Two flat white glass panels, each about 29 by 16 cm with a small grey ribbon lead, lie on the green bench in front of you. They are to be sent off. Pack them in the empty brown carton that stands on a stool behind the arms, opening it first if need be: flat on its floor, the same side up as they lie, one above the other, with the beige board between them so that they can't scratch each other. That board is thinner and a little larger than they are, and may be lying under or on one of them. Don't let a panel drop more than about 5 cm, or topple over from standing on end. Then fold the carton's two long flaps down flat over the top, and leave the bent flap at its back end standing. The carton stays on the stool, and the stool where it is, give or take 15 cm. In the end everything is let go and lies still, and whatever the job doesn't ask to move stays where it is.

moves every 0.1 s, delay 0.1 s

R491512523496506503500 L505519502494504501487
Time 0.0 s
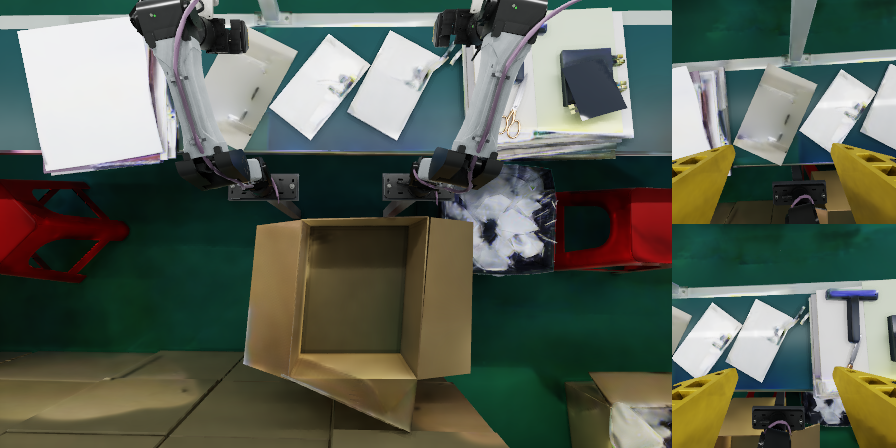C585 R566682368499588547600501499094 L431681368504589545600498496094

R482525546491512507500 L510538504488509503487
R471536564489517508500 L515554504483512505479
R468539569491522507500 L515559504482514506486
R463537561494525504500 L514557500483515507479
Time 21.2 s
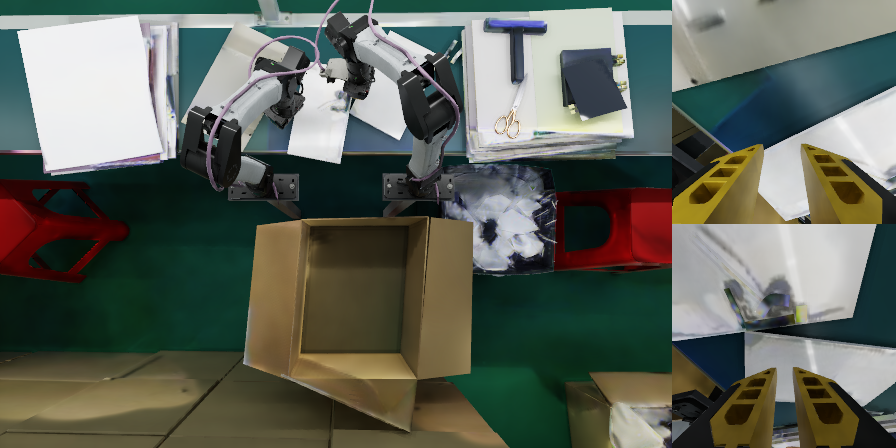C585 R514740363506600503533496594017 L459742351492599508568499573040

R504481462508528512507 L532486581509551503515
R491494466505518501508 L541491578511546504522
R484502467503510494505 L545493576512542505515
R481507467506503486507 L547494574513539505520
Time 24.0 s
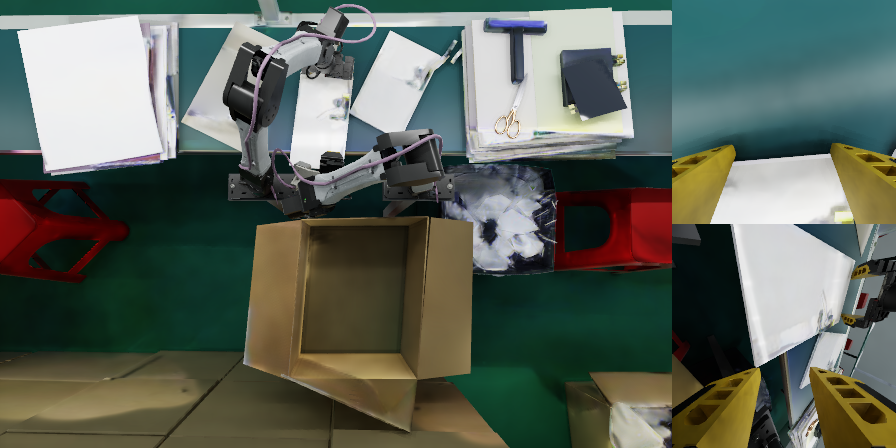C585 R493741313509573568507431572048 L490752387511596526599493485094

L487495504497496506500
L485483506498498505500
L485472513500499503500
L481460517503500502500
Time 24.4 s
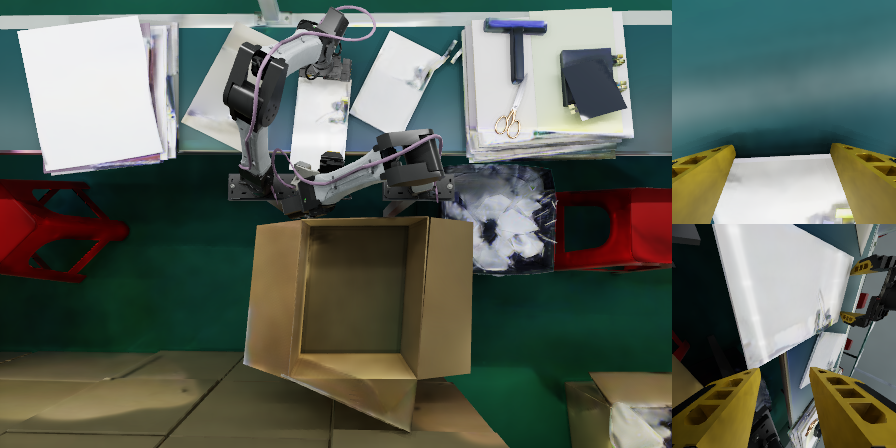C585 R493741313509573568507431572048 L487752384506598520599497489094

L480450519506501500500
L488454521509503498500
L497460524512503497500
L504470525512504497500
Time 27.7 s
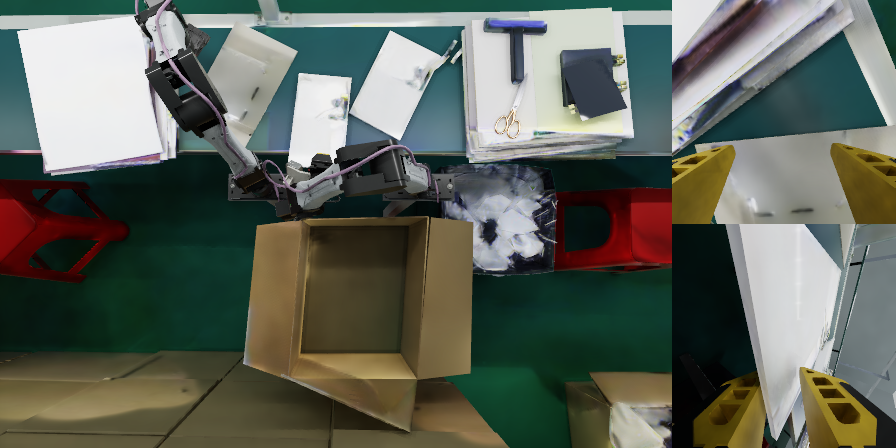C585 R486749319510557582508418556026 L389735386478596517550496586094

R506456510521497495488 L499543497496496498500
R505456510521497494482 L501537497496498498500
R505459508519498496486 L503531494496498498500
R504471505514499497489 L502522495496498498500
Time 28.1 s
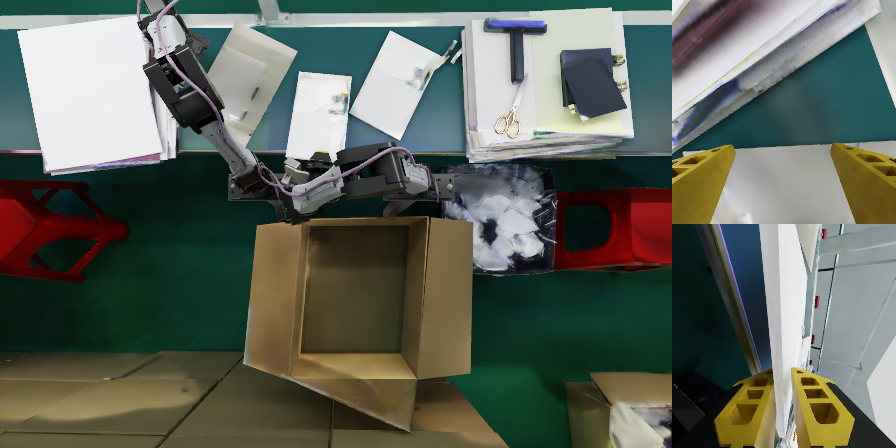C585 R486738321510542590505409542011 L388741386478596516548496588094

R504484502508499498492 L503519495496499498500
R505482499501498498493 L503518493495499497500
R506474498495497499494 L504519493495499497500
R507464497491496499494 L504517493495499497500
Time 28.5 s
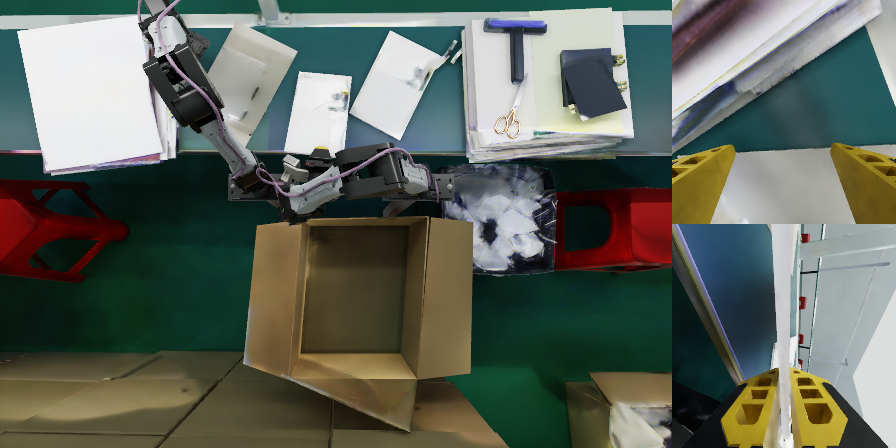C585 R486732322509534593504406534006 L387743387478596516547496588094

R508457497489495499495 L503512494496499498500
R509456498489495499495 L502505496
R507456500490494498495 L501501498
R506465501495495498495 L501500498
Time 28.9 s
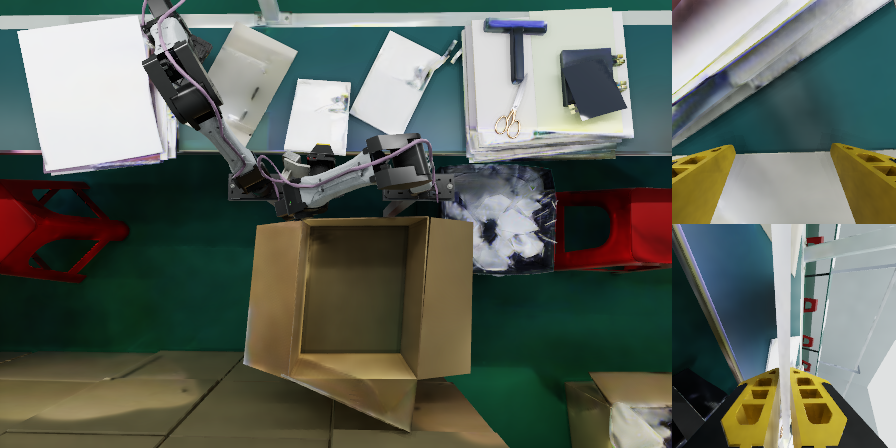C585 R487722320506547588504412547006 L388746386480597513547498588094

R505475503499495498495
R505483505503497497495
R504485506505497497495
R504485506505498498495
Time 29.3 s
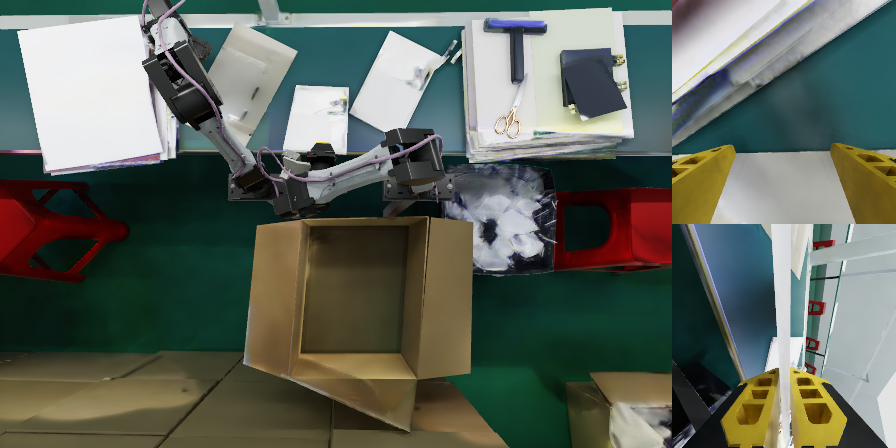C585 R488719319504553585503415553006 L388746385480597512546498589094

R504485506505498498495
R504485506505498498495
R503486506505498499495
R501488505504498500495
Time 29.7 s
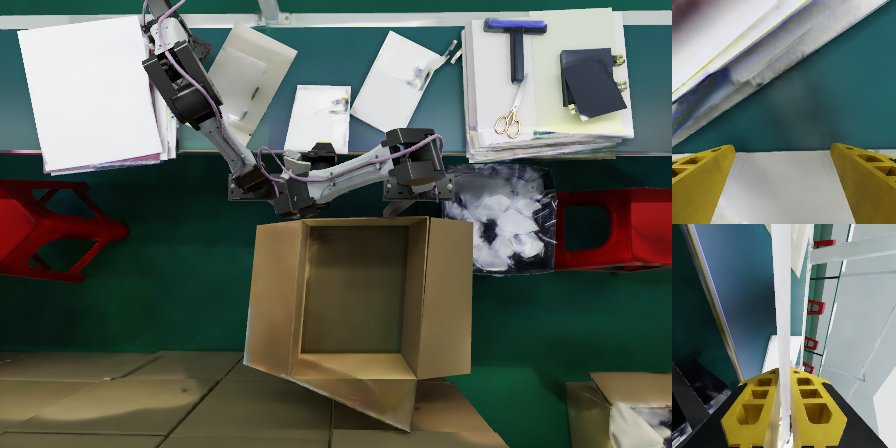C585 R489718320505552585500415553006 L388746385480597512546499589094

R498490505504498501495
R497493504504498502495
R496495504504499502495
R496496503504499502495
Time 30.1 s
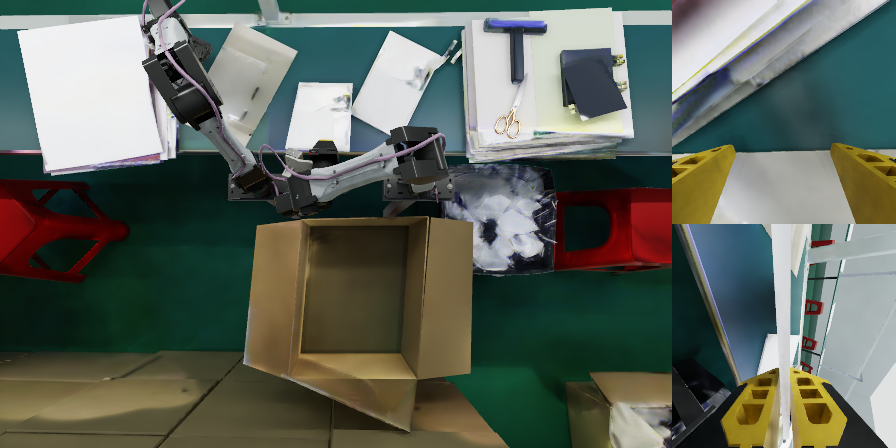C585 R489716320504552586500414552006 L388746385480597512546499589094

R497498502502499502495
R498499501
hold
hold
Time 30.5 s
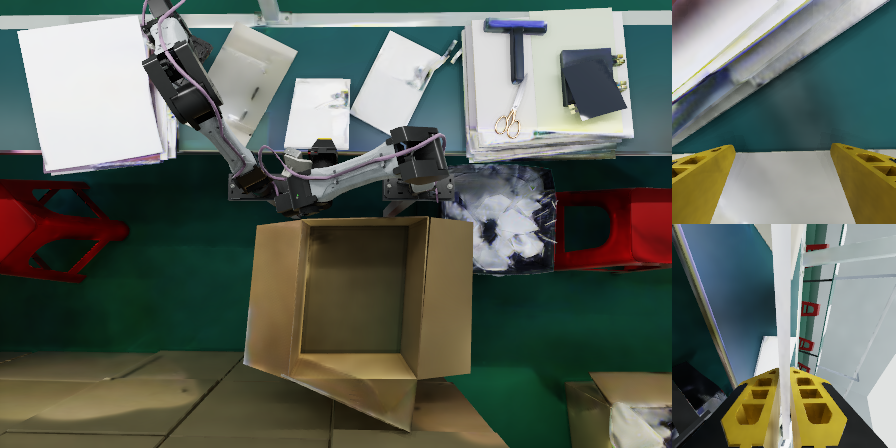C585 R489715321503549587500413549006 L388746385480597512546499589094

hold
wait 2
R499502499
R500502499
hold
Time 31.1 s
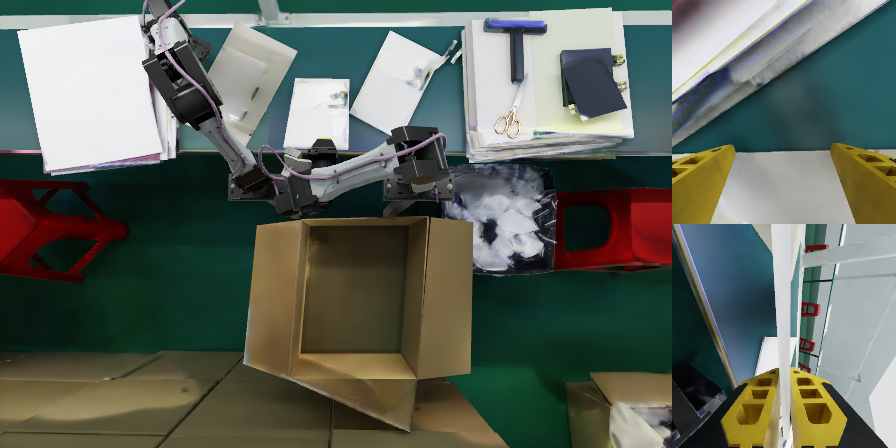C585 R489715321502549587501413549006 L388746385480597512546499589094

hold
hold
R508486491495493499495 L499509498
R516470483489485498495 L498518495
R526459476484475497495 L498521495
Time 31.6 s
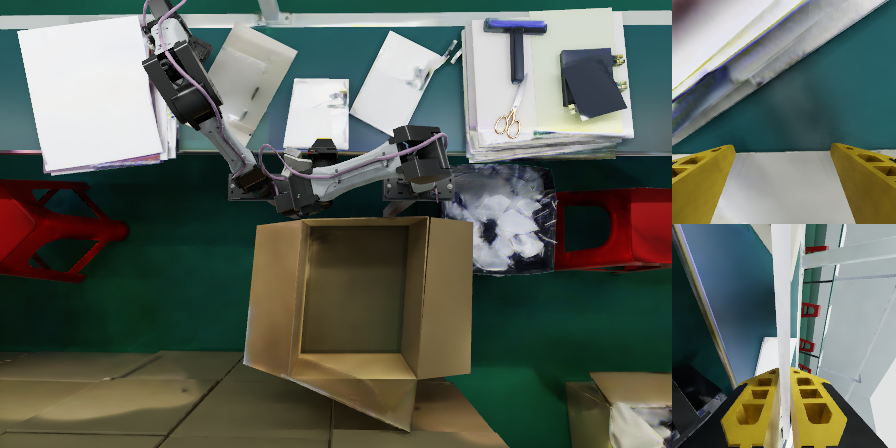C585 R489712321500551586501414551006 L389748384480597511546499589094

R532458470481469494495 L497519499
R536469469482462487495 L502512500
R534479468483458482495 L508509498
R529488466486455481495 L517506488501498501500
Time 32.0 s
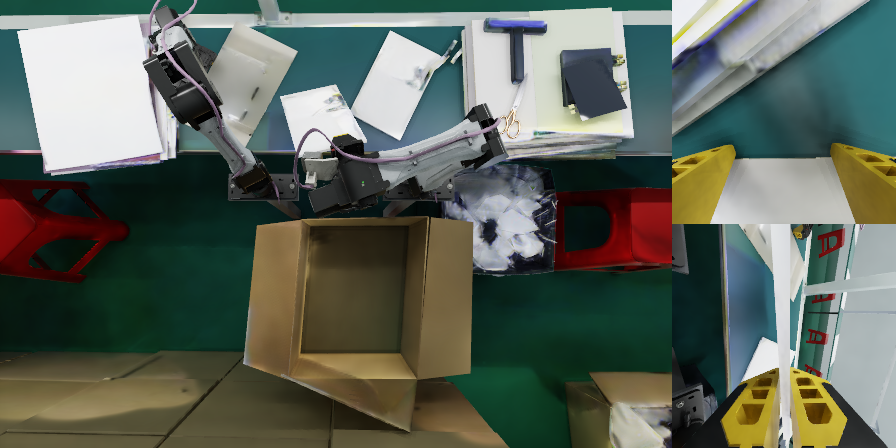C585 R499695314472562574487422561006 L389752382480597512546499589094

R524491464487452482495 L524505479500495500500
R517492461488451485495 L532505471499493499500
R512492458489450487495 L534505468498491498500
R508492453490448489495 L535505468498490497500
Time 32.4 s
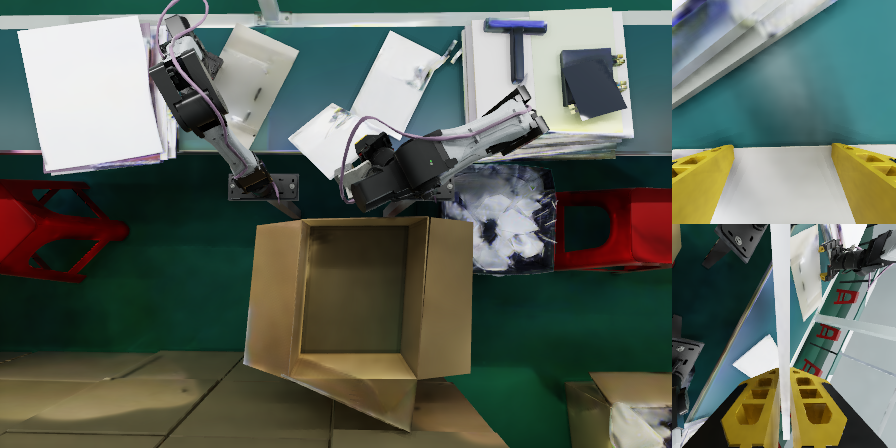C585 R510690309455572553450431552006 L395753377477596514543498590094

R505493449491447491495 L535505468498490497500
R501495443491446492495 L536505468498490497500
R498496439491446493495 L537505467498489497500
R494496432491446494495 L537505468498489496500
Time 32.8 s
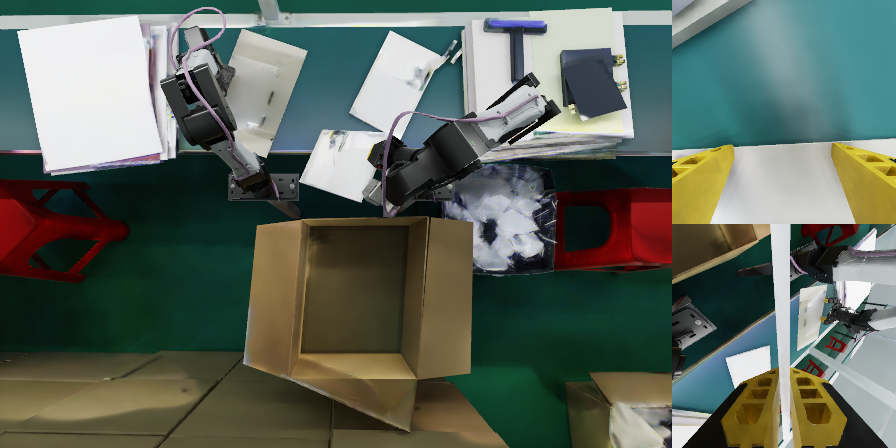C585 R516688301444578529425438523006 L405752369475596512536497593094

R490495426490445496495 L537505467497488496500
R487495417488444497495 L538505467497488496500
R484494411486444498495 L540505467496488496500
R482496403485443499495 L540506466496488496500
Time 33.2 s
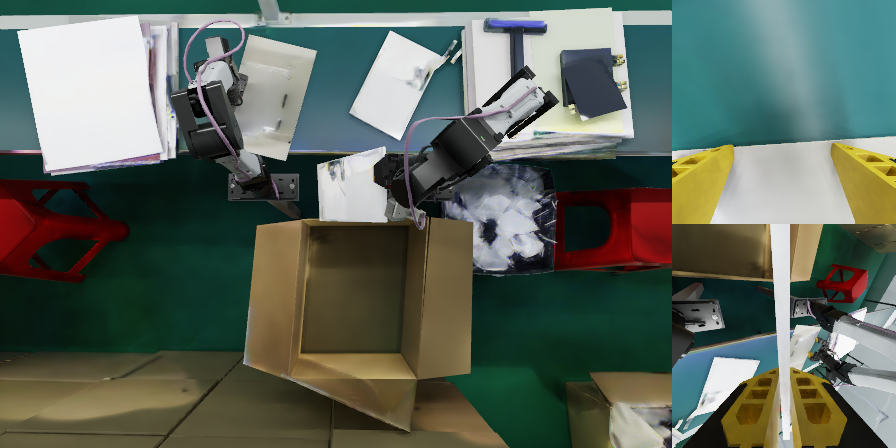C585 R517690290445583506417447484006 L415752362474596512528496596094

R480498396484442499495 L540506466495487496500
R479502388482441499495 L540507464495487495500
R480504383480440499495 L541507464494486495500
R482506380478441500495 L539507465494487495500
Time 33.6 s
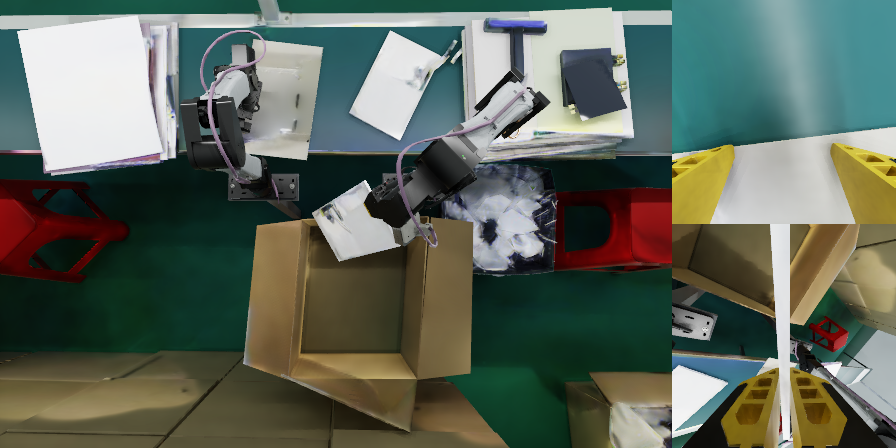C585 R513693271455588484429454447006 L426752356471595511520495598094

R484505379475442501495 L537506468494487495500
R489502386472446502495 L533506470494488495500
R493497394471451503495 L531506471494488494500
R497492408471458503495 L530506472494488494500
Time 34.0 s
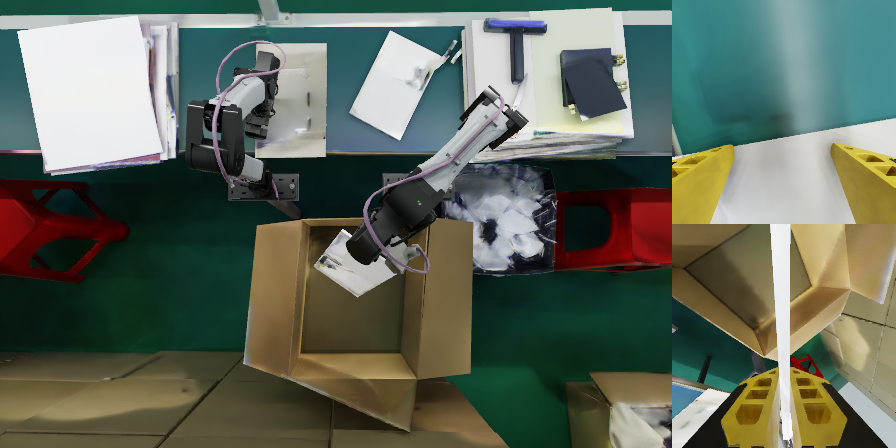C585 R507703249471590467454457422006 L436752351470595509513494599094

R501489419472464502495 L530506472494489494500
R505485435474472501495 L523506476494491494500
R508483447476478500495 L515506481494493494500
R510481454478482498495 L509505485494494495500
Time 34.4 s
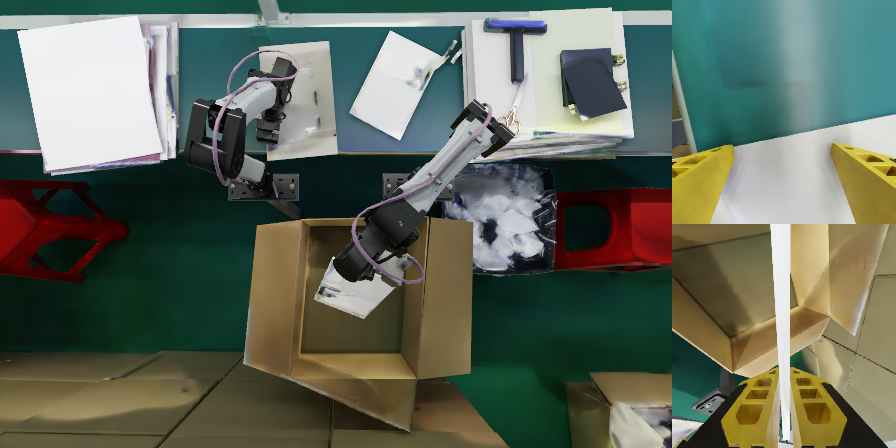C585 R505706237478587456473451417006 L443752348470595508508494600094

R510482457479484497495 L508506486494496495500
R510482458479485497495 L503498487494497495500
R510482458479485496495 L497491488494497495500
R510482460480486496495 L495481500494498495500
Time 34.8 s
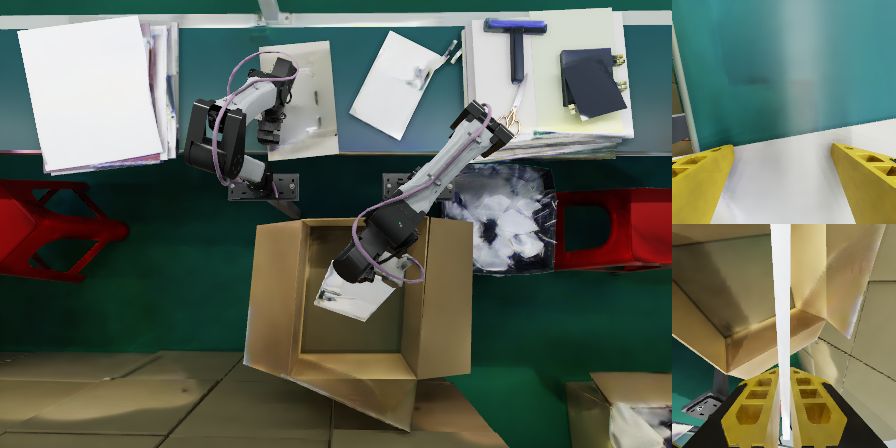C585 R505706235478586454476449417006 L443752347471596506504495600094

R510482465481488496495 L493473514495499497500
R509482471483490497495 L495466530497501497500
R509483476485492497495 L495467534496502498500
R509485481487493497495 L497479518494503499500
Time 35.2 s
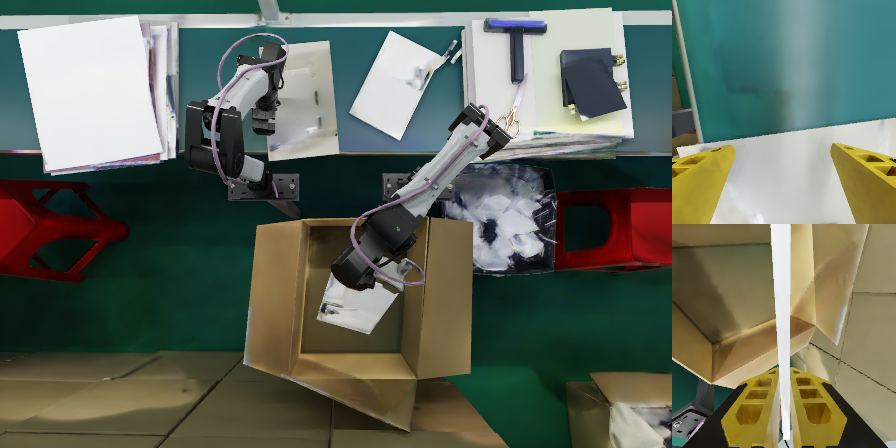C585 R505704230481583447480444420006 L441744354474596506500494600094

R509489485490494496495 L499491503493503499500
R509492490493495496495 L500498491493503499500
R508494494495496496495 L500499491494502499500
R506496496497497497495 L501500494495501499500
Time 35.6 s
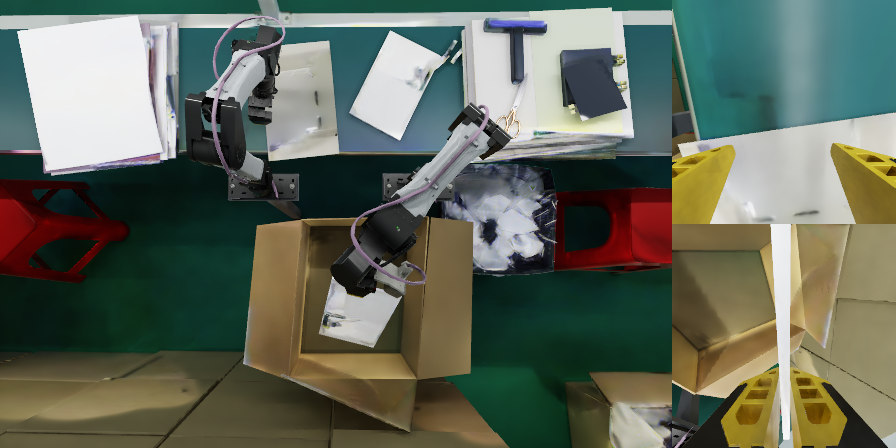C585 R506702226485578440483438423006 L440740358474596505502495600094

R504497498498499498495 L501500495496501499500
R502497500 L501499497497501499500
R500498500
L501498501
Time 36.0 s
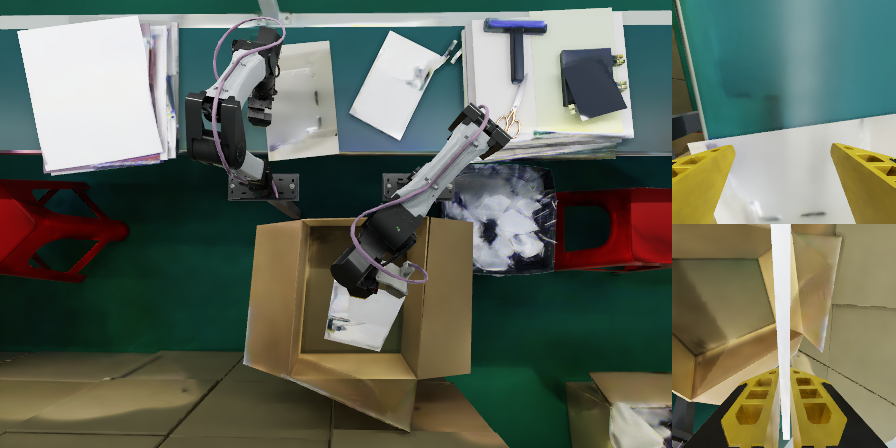C585 R508702225488577438483437424006 L440740356474597502503499600094

R500498501 L501499502
R500498501
hold
hold
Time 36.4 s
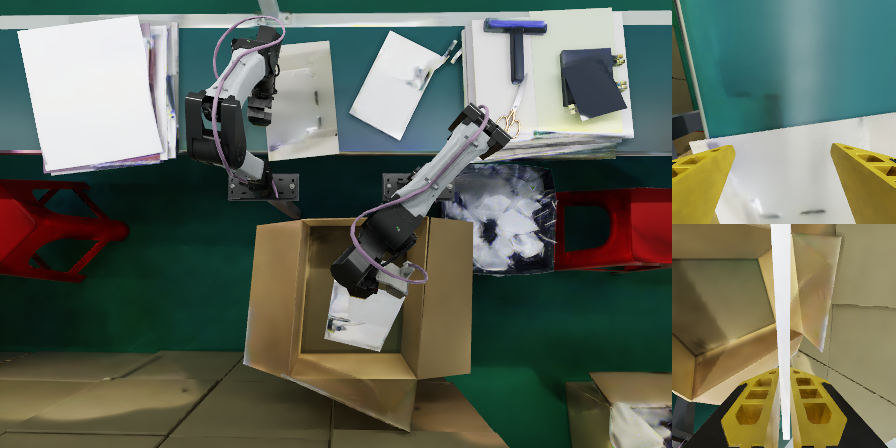C585 R508702225488577438483437424006 L440740356475597501503499600094

hold
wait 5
R499522498499500501495 L488511510501494500500
R499543495 L476522519501488500500
R498565492498500501495 L477530520501488500500
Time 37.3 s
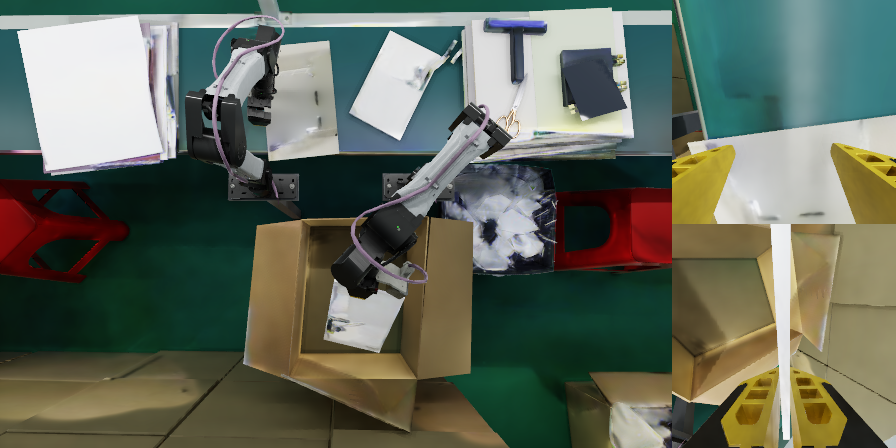C585 R507703225487577437483436425006 L438742357475597500500500600094

R497574489 L485531517502493500500
R494574488496500502495 L498524513504498500500
R490572485493500504495 L502521507503500500500
R489575485491500505495 L509516501
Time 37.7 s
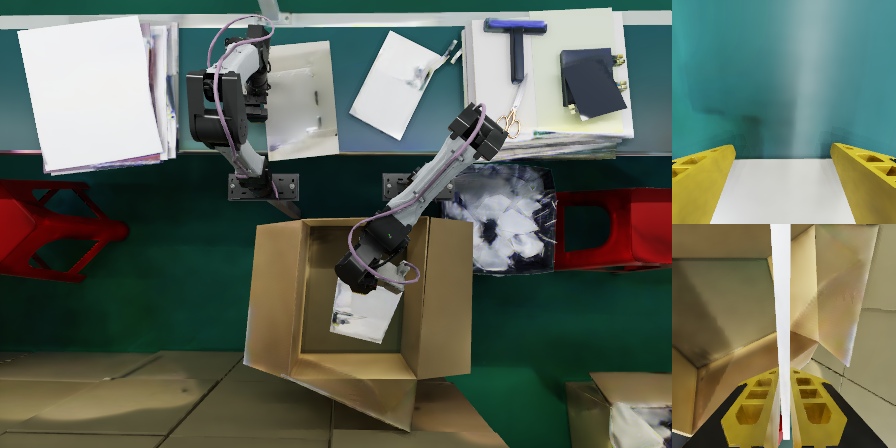C585 R509726225489578438481437424006 L434750362475597498491500600094

R491576486490500505495 L515512499
R492575487489500505495 L521508499
R492572488487500506495 L524506500500500500500
R492569487486499506495 L524504501500500500500
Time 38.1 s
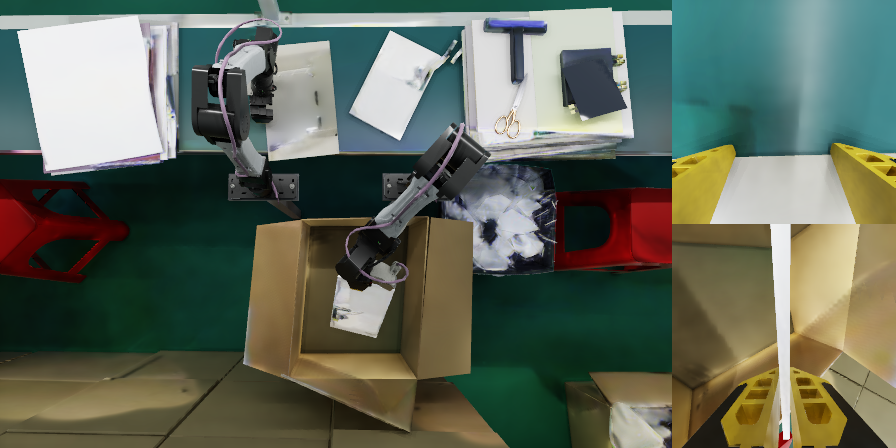C585 R509754224489577437481436426006 L438752363474597499493499600094

R492566487485499507495 L525504501500501499500
R492547488485499508495 L526504500499501499500
R492529490485500508495 L526504499499501499500
R495521497490502506495 L519504499
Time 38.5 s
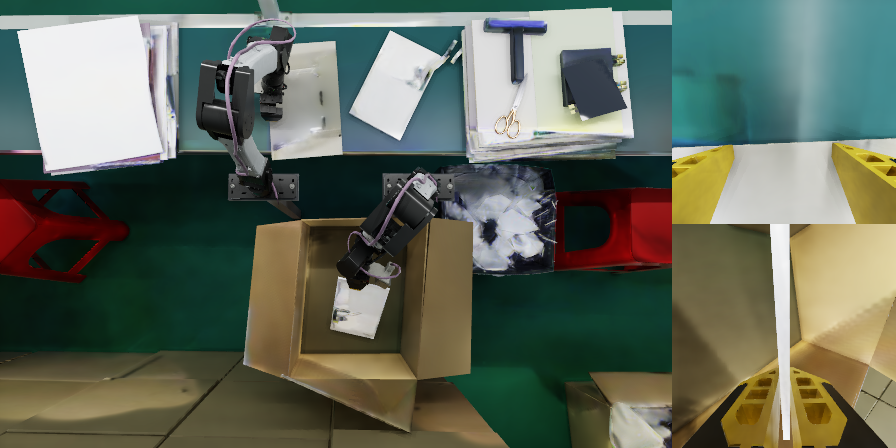C585 R508776221489571430484430431006 L445753365474597501496498600094

R498522501493501503495 L511504497
R500516504496501502495 L505504496
R502511507 L504504496
R504519516506503499531 L504504496
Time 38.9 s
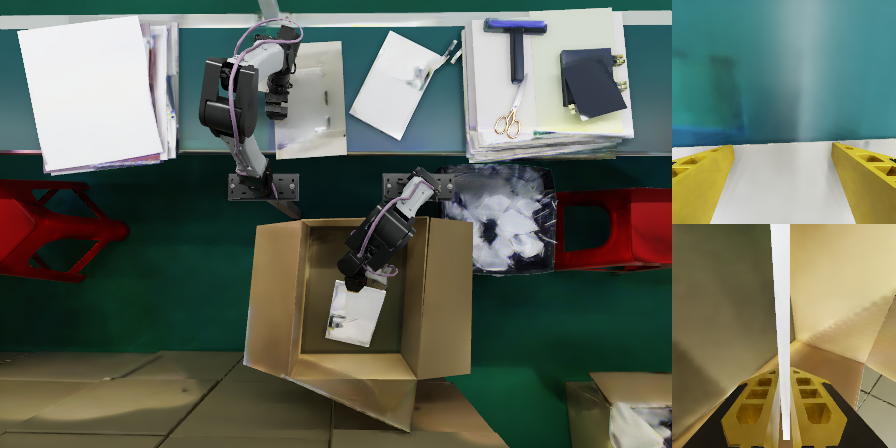C585 R507781218486564425487423437006 L448753366474597501496497600094

R506530522512504497531 L503504496
R508544527517505495537 L497495496
R512559535522506493517 L490487497498500499500
R515569542526506492517 L487477512498514499500
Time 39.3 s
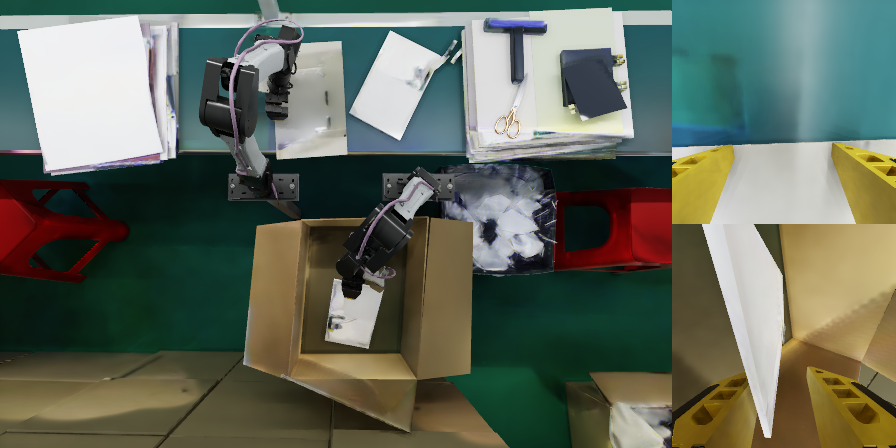C585 R504782216484564425487423438047 L448753365474597501496498600094

R517571545528506491509 L487467527499528500500
R518569544527505492509 L493464544501540500500
R518566543526505493505 L500467549501548501500
R520565543526504493506 L511478549500552503500
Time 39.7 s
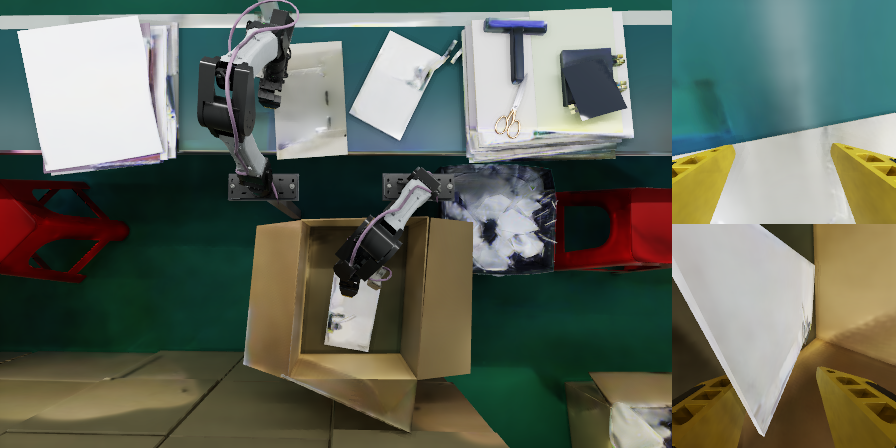C585 R504796220484574435481433429063 L447745375478597507518497598094

R522564545526503492500 L519489547498553504500
R523561547526503492500 L527494548498554504500
R524558549527502492500 L533494552500554503500
R526549552527501492500 L536492555502554502500
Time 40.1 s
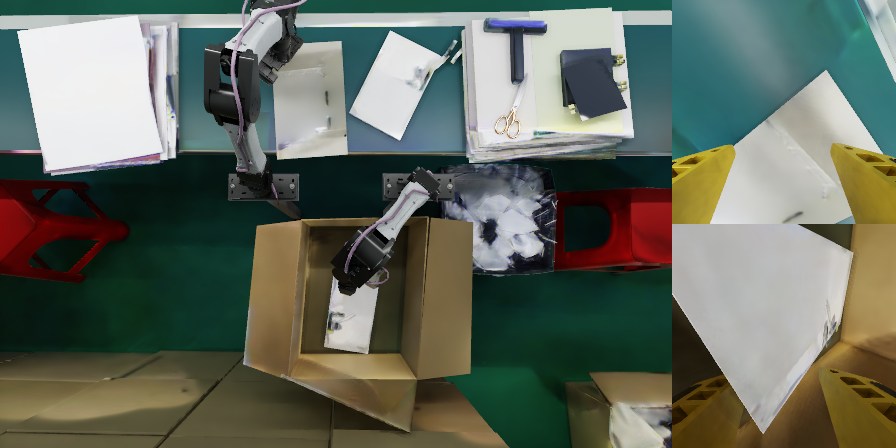C585 R503808222484581444478442422068 L454743389483598514562499579094

R528541555527501491500 L535491555503554501500
R529533558526501491500 L533491553503552501500
R531531562527501491500 L532491550503550501500
R531506559525501491500 L525493540502542502500
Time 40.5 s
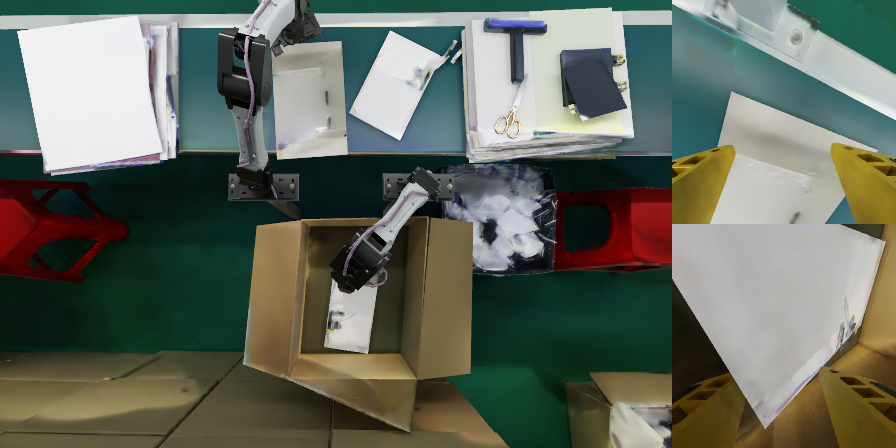C585 R503813225486586452476450417068 L466742406494598521591497540094

R528480551522500492500 L519495529502535502500
R523451541519501494500 L510506516501524503500
R519437534517503495500 L504515509501516502500
R526429539520507492500 L501513507502509502500
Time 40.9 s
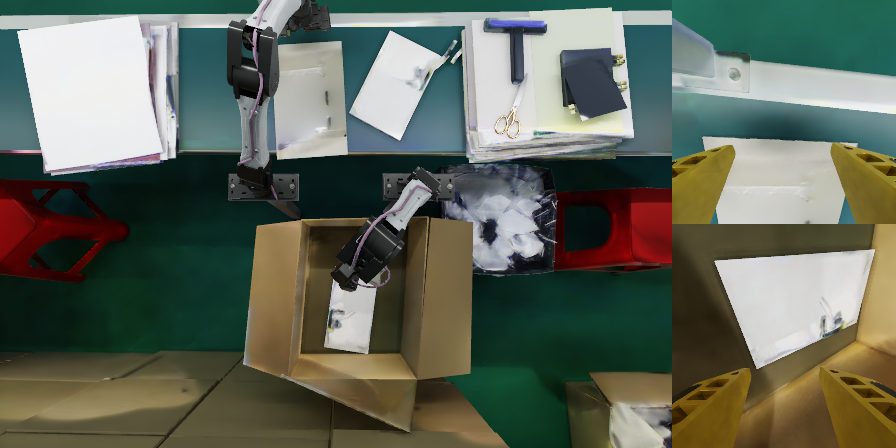C585 R503799226486588455476452415068 L472743414501598521599497511094

R535427547524512488500 L500507508503506501500
R539427553526515485500 L499501507504504501500
R538429556528517484500 L498499507504503501500
R535432556530519483500 L498499506504503501500
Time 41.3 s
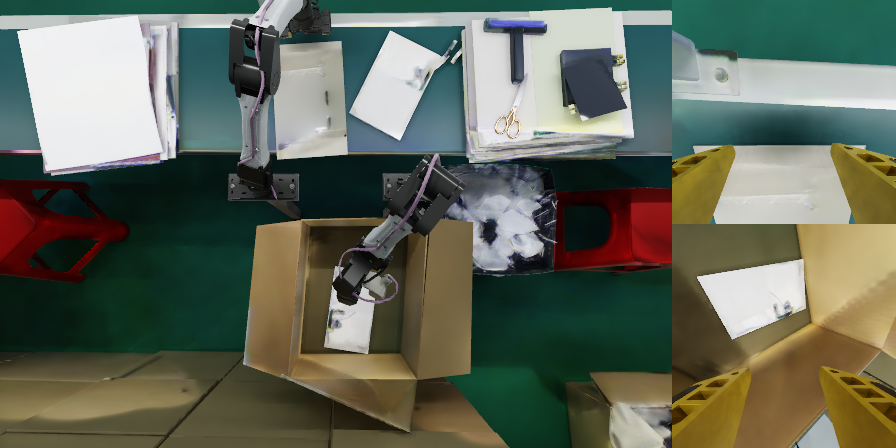C585 R503759221480585451471447420068 L472746414501598520600497507094

R534435556531519482500 L498499506503503501500
R532474557531515483500 L498498505503502501500
R528512558531510485500 L498497505503501501500
R525543557531507486500 L498497503
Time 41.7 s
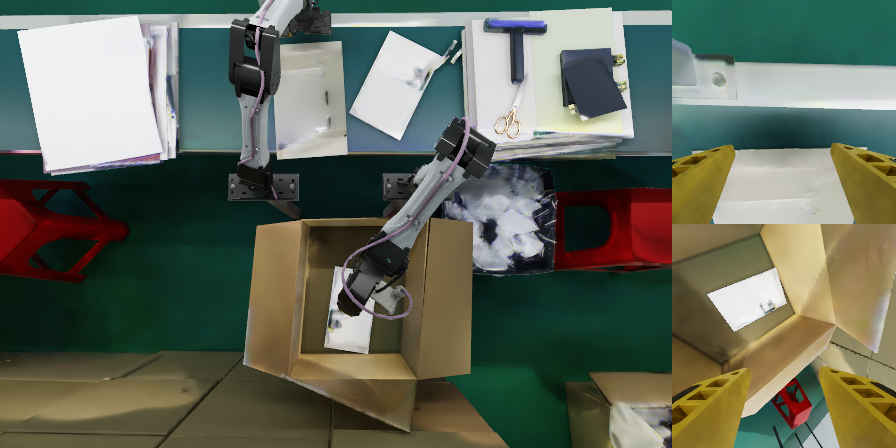C585 R506726221478586454458449425068 L473747415502598522600497505094

R521547549528504488500 L497497502
R515541540523503492500 L497497501
R513538536521502493500 L498496500
R511532531518501494500 L499497500
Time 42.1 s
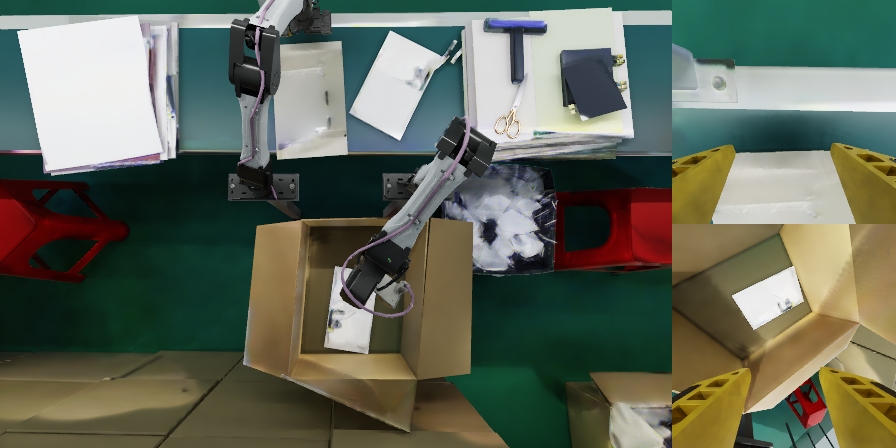C585 R509731228483592465452461421068 L473747415501597523600498504094

R509520523513501496500 L500496500
R505509514508500498500 L499496500
R503504507504500499500 L500496500
R502502503 L500496500
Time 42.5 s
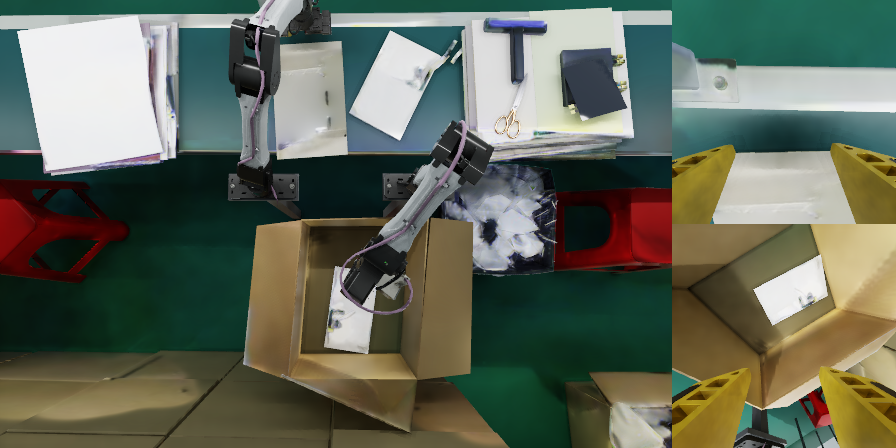C585 R511737234486597478450474417068 L472747415501597523600498504094

L500496500
L500496500
L500496500
L501497500
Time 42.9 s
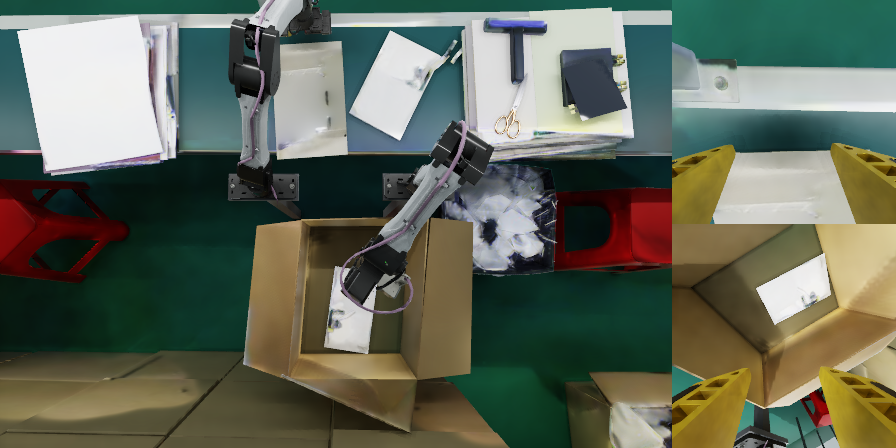C585 R511737235487597479450475417068 L472747416501597523600498504094

hold
hold
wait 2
R495494512500516500500 L497510501
R490488525501533500500 L495520502499499500500
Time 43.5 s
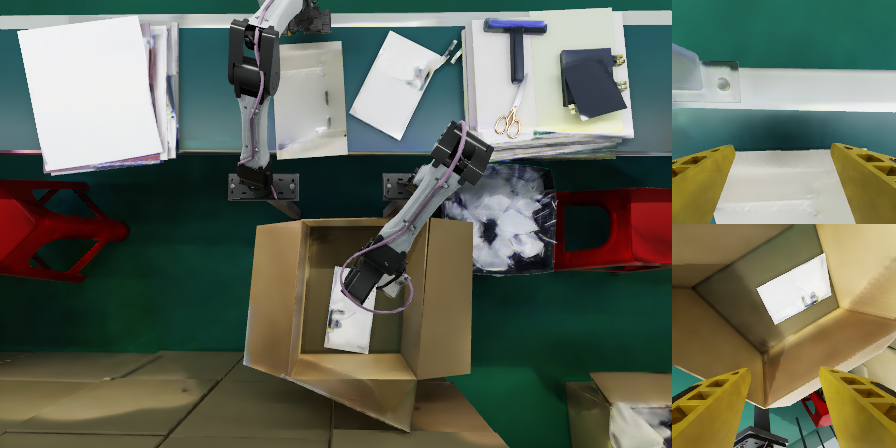C585 R511738235487597479449475417068 L472746416501597524600498504094

R486483538502547501500 L496525500
R484477546502555504500 L497526500
R484474549501559506500 L498522494
R486474551500560507500 L499517488
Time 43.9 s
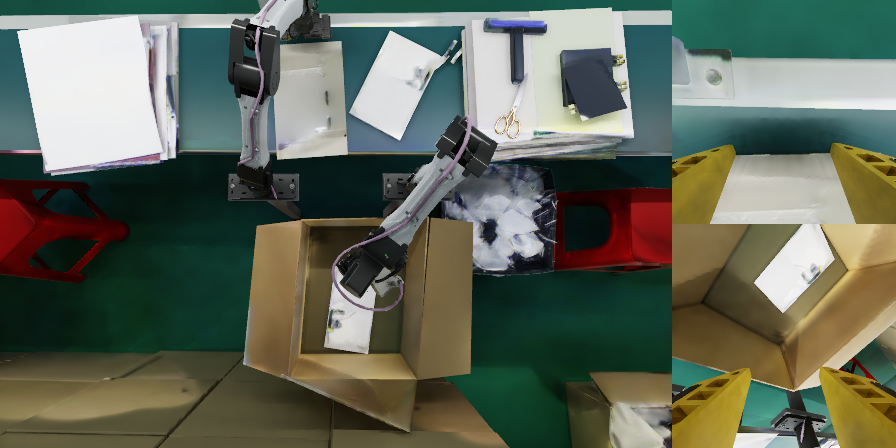C585 R509735244480597489421477443068 L472750414501597523600498504094

R488474552499561509500 L500510484
R490473553498561510500 L501505481
R488477553499561512500 L502506479
R486481554500560513500 L504506479
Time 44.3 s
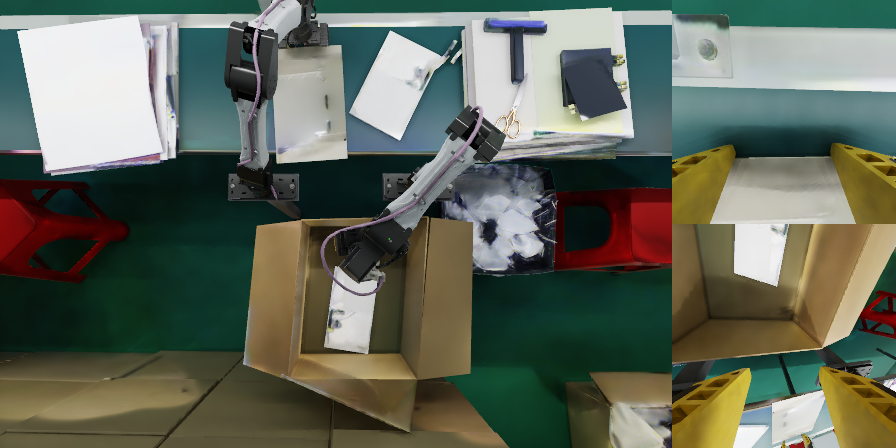C585 R506729259472596503404472494068 L470752409501597523600498505094

R479491553503559512496 L504506485
R473497552505557512500 L503505492
R470505553507556511495 L502505497
R468510554509554511500 L502505498
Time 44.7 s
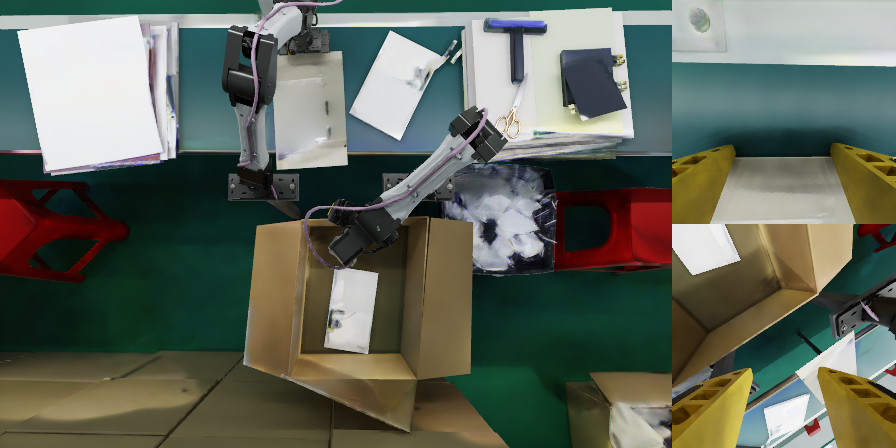C585 R501729275473593524418464544064 L471752405501597524600498505094

R470510557510553513500 L501499503
R471510558512552515500 L501492509
R475509558513549516495 L496481508
R478509558515547517495 L491472506
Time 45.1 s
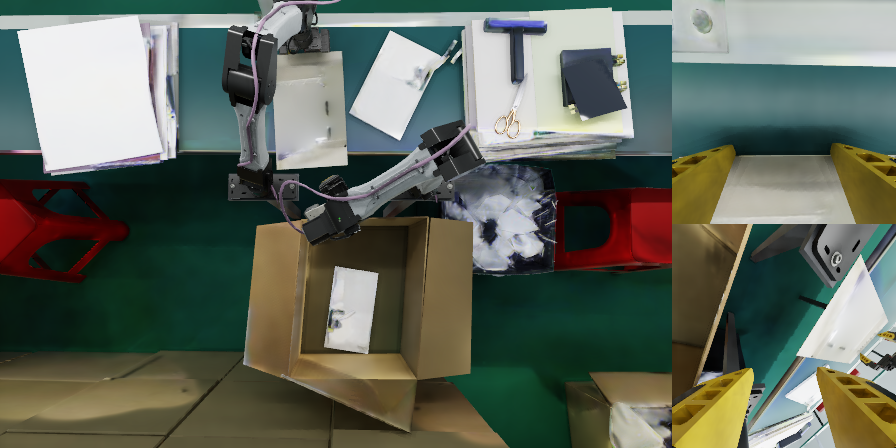C585 R496737293489588547452454575061 L471751406501597524600498505094

R483507553515541516495 L485468496
R486505548514536515500 L478461491
R488501538512527514500 L483466495
R490498531511521512500 L491478500
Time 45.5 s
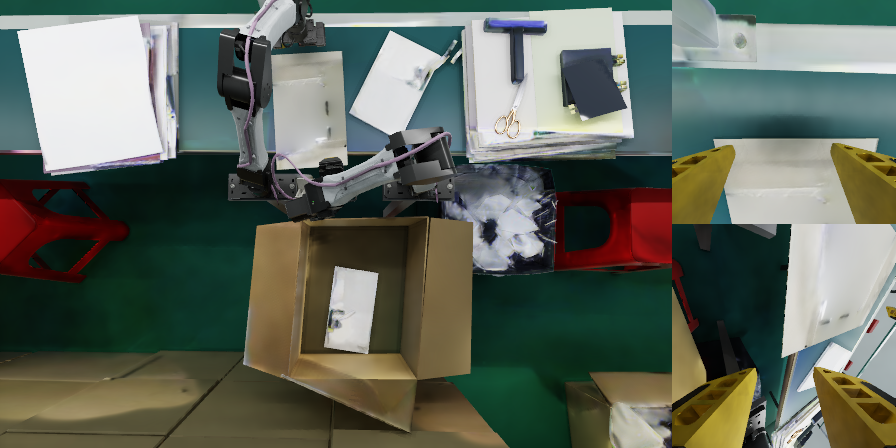C585 R494743308506581559489442581056 L467742404500597523600499506094

R490494520509513510500 L499492502
R490492513507507508500
R490491509505504507500 L501499503
R491491508505503506500 L501499504
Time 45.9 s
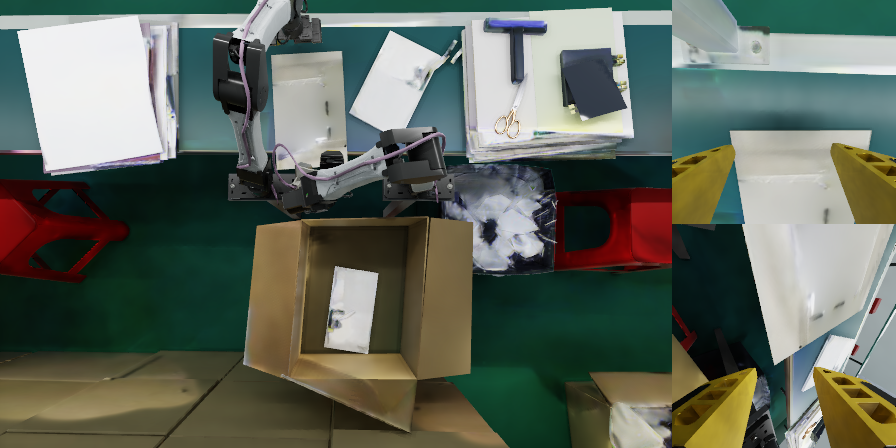C585 R494744312509578562502438578056 L466738404500597523600499506094

R491491508504502505500 L501500504
R491491508504502505500 L500502503
R493493507504501504500 L499504501
R496495505503501502500 L500504501
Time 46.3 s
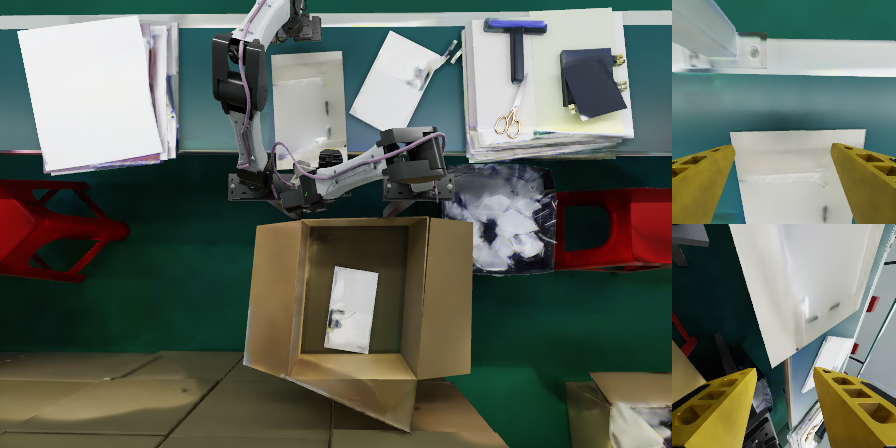C585 R492743313508577563505436577056 L466737404501597524600498505094

R498497502 L500504501
R499498501 L500504500
L500503499
R502501500
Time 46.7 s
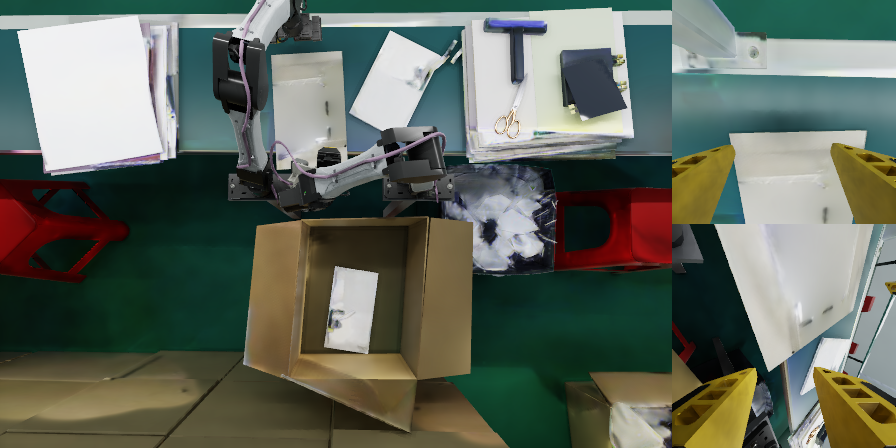C585 R491741314506576565507435575056 L466738405501597523600498505094

R503501500
R502501500
R502501500
R502501500
R502501500
R502501500
hold
R498506497 L471496497500496500500
R494512495 L442491493499491500500
R490518496501500500500 L419485486499486500500
